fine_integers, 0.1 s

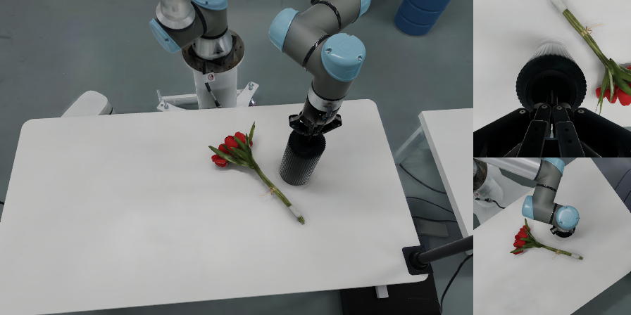R 349 458 217, 0 0 -100, 43 -90 0, 0. Camera 825 457 976, -40 -17 -90, -41 91 1
34920,45796,21711,-30633,-6846,-28,15

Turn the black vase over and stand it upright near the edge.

35006,45760,20548,-30649,-6829,-41,0
